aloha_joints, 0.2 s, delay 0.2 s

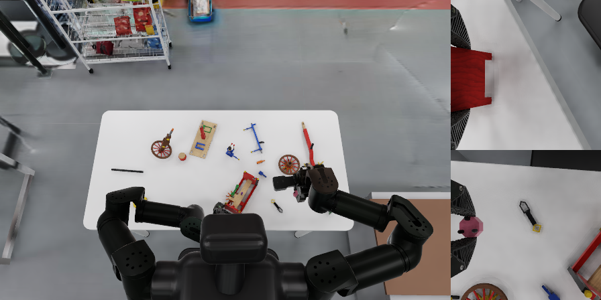R joints -74 -73 93 -136 4 56 70, 330 -281 117, -2 0 -100, 99 13 -2, 27. L joints -56 37 -103 -128 -82 -16 -72, 274 -15 37, 44 -25 -86, 50 86 0, 74. Camera 29 1 1346, 37 1 -93, 1 -100 -1
[-0.980, 0.654, -1.799, -2.228, -1.426, -0.280, -1.252, 0.79, -1.290, -1.266, 1.628, -2.378, 0.064, 0.984, 1.220, 0.29]

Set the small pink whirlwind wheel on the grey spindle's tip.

[-0.977, 0.650, -1.800, -2.229, -1.429, -0.278, -1.257, 0.35, -1.334, -1.076, 1.550, -2.332, 0.144, 1.041, 1.400, 0.00]
